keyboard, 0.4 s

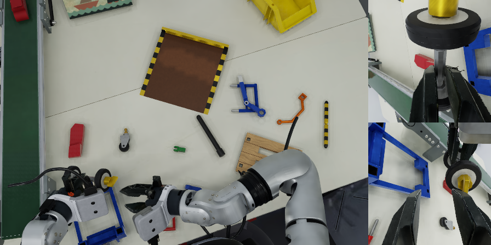R -114 823 131, -90 42 13, -22 -68 70, 32. L -210 833 172, 19 68 71, 15 70 -70, 10. Camera 947, 0 94 34, 100 0 0

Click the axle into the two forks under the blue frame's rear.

R> d2 f7 s8 k9 q1 l2 z2 L> a7 r37 w19 x10
